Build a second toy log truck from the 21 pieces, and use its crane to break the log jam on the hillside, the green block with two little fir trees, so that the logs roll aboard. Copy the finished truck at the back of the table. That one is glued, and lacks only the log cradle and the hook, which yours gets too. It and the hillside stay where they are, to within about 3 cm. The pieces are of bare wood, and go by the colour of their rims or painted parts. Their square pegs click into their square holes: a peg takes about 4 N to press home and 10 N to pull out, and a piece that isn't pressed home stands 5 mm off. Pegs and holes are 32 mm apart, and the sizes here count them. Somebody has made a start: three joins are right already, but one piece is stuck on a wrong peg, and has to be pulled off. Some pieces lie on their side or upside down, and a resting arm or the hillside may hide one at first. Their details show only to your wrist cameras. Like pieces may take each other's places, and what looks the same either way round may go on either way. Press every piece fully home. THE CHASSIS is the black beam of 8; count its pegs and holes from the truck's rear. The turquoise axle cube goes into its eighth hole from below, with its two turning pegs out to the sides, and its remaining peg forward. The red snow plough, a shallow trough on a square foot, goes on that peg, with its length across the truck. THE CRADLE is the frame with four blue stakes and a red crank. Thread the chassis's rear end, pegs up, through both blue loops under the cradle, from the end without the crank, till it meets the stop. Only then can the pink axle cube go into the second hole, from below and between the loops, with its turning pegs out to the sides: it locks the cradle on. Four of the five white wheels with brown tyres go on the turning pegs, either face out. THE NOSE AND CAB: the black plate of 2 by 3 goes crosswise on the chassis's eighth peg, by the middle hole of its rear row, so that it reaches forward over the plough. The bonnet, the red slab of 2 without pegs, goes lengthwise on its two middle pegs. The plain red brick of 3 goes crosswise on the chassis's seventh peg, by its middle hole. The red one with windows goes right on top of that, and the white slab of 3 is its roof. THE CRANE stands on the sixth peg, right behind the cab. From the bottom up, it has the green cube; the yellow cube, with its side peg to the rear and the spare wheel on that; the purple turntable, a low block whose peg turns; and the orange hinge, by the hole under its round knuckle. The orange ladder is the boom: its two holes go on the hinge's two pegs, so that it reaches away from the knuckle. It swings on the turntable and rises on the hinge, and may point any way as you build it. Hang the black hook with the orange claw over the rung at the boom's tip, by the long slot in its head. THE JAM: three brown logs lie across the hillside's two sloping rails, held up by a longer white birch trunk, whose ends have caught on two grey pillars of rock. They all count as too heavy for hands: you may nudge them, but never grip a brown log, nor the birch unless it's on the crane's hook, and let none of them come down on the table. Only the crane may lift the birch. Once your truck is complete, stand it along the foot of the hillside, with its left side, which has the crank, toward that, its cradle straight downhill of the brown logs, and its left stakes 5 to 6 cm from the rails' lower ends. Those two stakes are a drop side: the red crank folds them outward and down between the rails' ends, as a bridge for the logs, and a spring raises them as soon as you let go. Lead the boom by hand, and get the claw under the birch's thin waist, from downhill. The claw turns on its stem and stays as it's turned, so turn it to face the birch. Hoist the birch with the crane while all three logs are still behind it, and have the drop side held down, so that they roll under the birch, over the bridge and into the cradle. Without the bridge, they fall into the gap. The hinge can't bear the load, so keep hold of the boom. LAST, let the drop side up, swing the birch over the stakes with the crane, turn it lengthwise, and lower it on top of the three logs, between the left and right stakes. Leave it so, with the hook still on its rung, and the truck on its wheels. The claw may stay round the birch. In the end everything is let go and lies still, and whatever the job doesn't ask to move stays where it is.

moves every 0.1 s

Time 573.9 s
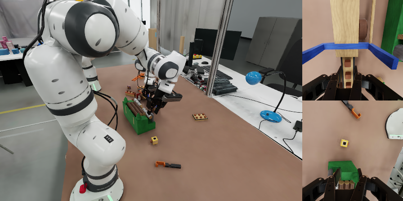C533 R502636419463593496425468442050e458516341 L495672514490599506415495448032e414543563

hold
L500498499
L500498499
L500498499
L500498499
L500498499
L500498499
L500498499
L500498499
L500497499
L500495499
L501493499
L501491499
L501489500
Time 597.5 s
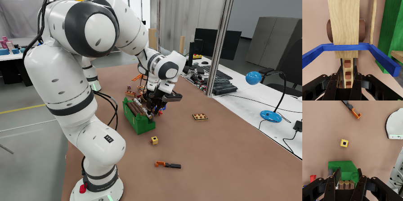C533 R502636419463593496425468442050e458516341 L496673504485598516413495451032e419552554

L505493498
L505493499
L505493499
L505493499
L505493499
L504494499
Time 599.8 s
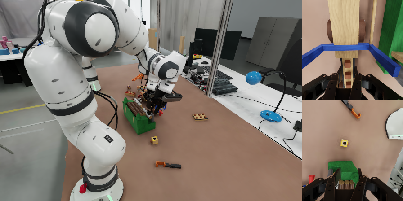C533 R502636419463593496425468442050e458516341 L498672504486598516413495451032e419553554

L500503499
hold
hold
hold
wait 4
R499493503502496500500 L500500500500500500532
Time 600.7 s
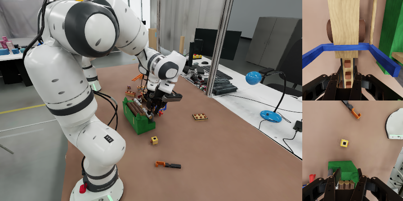C533 R502636419463593496425468442050e457516341 L498673504485598516413495452032e420553554

R499487507504493500500 L500500500500500500532
R498475514508487500500 L500500500500500500532
R497464521511483501500 L500500501500500500523
R496463526514480501500 L500498501501500500514
R495466528515478501500 L500494500501500500505
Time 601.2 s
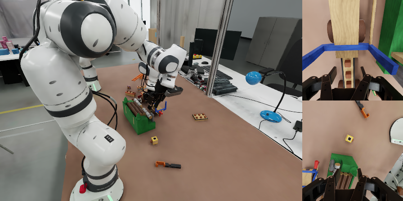C533 R502628424464593500437476426050e456515339 L498672504485598516412495452063e420553554

R495474528515478501500 L501488499
R495480527515477501500 L502482497
R495483528515477500500 L503477497
R496485528515477500500 L503473497
R497487529515478500500 L502473498
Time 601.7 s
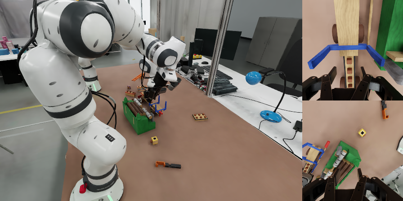C533 R500621431464593506459490410050e456515338 L499667502485597516413495452064e419553554

R498489530515478499500 L501475498
R500492532515478498500 L497479503497499498500
R501494533515478498500 L493482508494499496500
R501496534515478498500 L486484516488499493500
R502498535515478497500 L480484523482499490500
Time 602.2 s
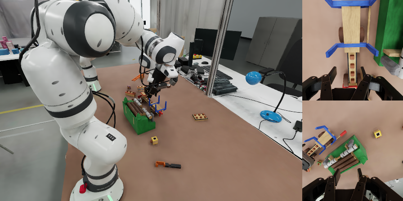C533 R499617441463592513489510401050e456515339 L502659503490599511412496453064e416548558

R502500535516478497500 L473485530479498488500
R502500535516478496500 L468485536478498488500
R502501535515478496500 L464487538478497487500
R502502535515479495500 L463490538479497486500
R501503536515479495500 L463493538479497485500
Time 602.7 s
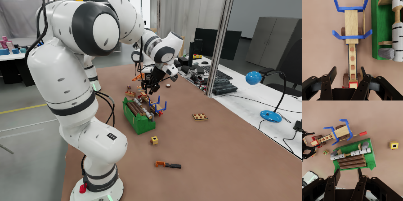C533 R498616450463591520518528406050e458516343 L497655511503598482411495454064e404532571

R501505536515479495500 L464495539480496485500
R501506536515479495500 L466497541481496485500
R502507536515479494500 L469499543482495485500
R502508536515479493500 L473501543484495486500
R503507528511485495500 L478503539490495488500
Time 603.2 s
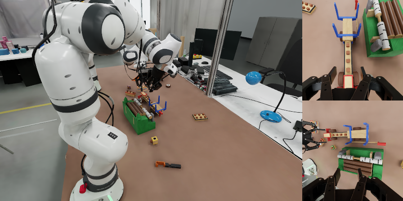C533 R497617459463589526542541419050e460516346 L490654518516588456411494455064e394525579

R502508528511485495500 L480505539492495489500
R502506522508490496500 L485505533495495491500
R502507526510487495500 L486508532496495492500
R501509530511485494500 L486510532496495493500
R500511535513482493500 L486511530497495494500
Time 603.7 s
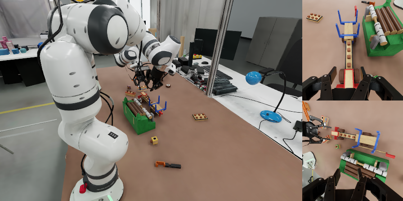C533 R497618466463588531560547435050e461517350 L486654524527578444411498455064e390523582

R500514537514480492500 L486512527498495496500
R500516538515479491500 L487510522499495499500
R500517538515479490500 L488508518501496500500
R500519538515480490500 L489507516502496501500
R500519538514480489500 L489507515502495501500
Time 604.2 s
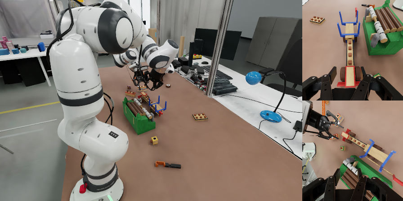C533 R496623476464586536579549463050e463519357 L486655527530575441411500455064e390523583

R500521539514480489500 L489507515502495502500
R500522539514480489500 L489507516502495502500
R500524539514480489500 L489507516502495502500
R501525539514480488500 L489507516502495502500
R501527539514480487500 L489507516502495502500
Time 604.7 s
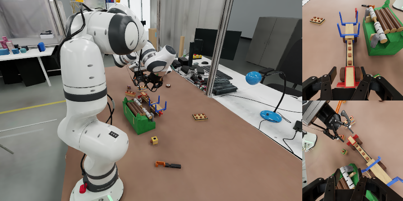C533 R495629486465584542591541493050e466522365 L486655526530575441411500455064e390523583

R500528540514480487500 L489507516502495502500
R500530540514480487500 L489507516502495502500
R500532540514480487500 L490506515503496501500
R501535540514481487500 L493503512503497501500
R501538539514481486500 L497501508503498500500
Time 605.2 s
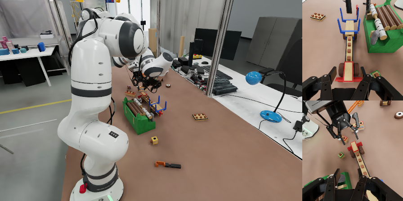C533 R494639497467582547594525523050e469527374 L483657529530576442412499452064e389522583

R502540537512482487500 L499500506
R503540534511485488500 L500500505
R504536531509487490500 L500501504
R505527524507492493500 L501501504
R504522521506494495500 L501501504
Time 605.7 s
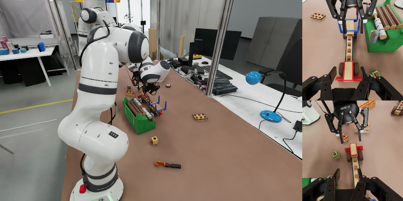C533 R493651505469581549590510542050e472534383 L483657530531576442412499452064e388522583

R504519518505495496500 L501501504
R503517516505496496500 L501501504
R503517514504497496500 L501501504
R503516513504498497500 L501501504
R503512511503499498500 L500501503
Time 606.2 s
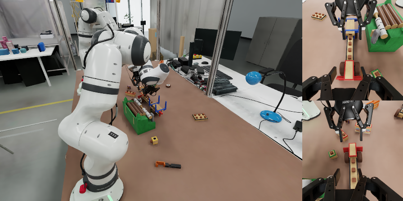C533 R493656507469581550588504547050e474537386 L483657530531576443412500452064e388522583

R503512511503499498500
R503512511503499498500
R503513511503498498500
R503512510503499498500
R503510509
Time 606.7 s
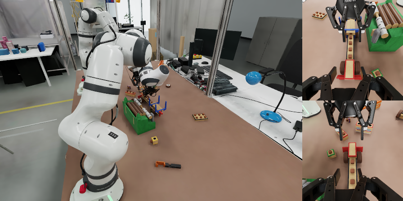C533 R493659509470581551587502549050e475539388 L483657531531577444413500451064e388522583

R503507509
R502505508
R502504507
R503505507
R503505506
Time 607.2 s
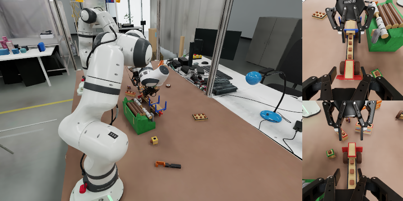C533 R493659509470581551587501550050e475539389 L483657531531577444413500451064e388522582

R503505506
R502505506
R502505506
R502505506
R502505506
R502504504
R502502503
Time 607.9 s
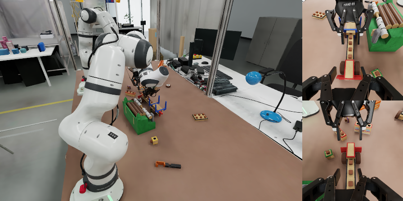C533 R494660510471580552587500549050e476540389 L483657531531577444413500451064e388522582

R501500502
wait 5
R497507505 L503506495
R494514510 L505511491
R492520515 L508517488
R492523517 L510520485
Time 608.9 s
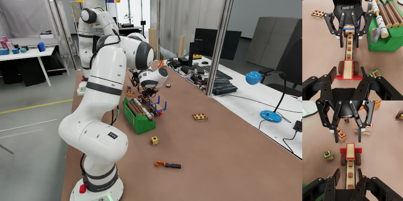C533 R492663513470580552587500549050e476543391 L482659529531577445413500451064e390523582

R494520515 L513519487
R495516514 L514518488
R495513513 L514516490
R495510512 L514514491
R496508510 L513512492
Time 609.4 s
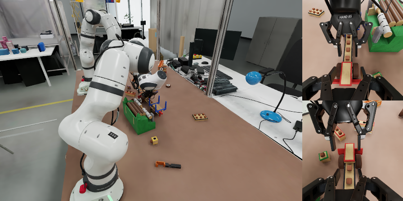C533 R491669517470580552587501549050e477548395 L483663526531578445413500451064e396526584

R496507509 L513511493
R496507508 L512511493
R496507507 L512510494
R496507506 L511509494
R496506506 L511509495
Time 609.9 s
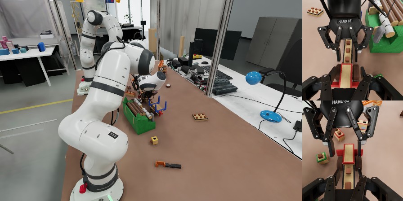C533 R490671519470580553587501549050e477550397 L485665525531577445413499451064e399528585

R497505505 L510508496
R498503504 L510507496
R498502502 L509506497
R498501502 L509505497
R498501501 L509504498
